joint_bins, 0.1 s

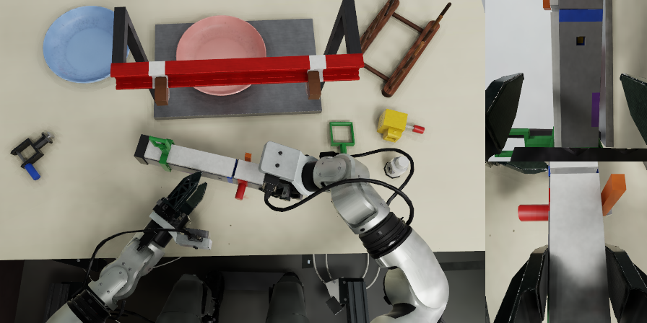R joints -61 -52 42 1 32 46 54, 322 -60 96, 15 66 -73, 97 -23 -1, 38. L joints -13 48 -37 -16 50 4 13, 312 61 91, 81 -59 1, -1 -3 -100, 76. Camera 136 -21 830, 28 1 -96, 2 -100 0

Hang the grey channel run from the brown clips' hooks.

128 128 128 128 128 128 128 0 116 118 125 140 128 127 125 215
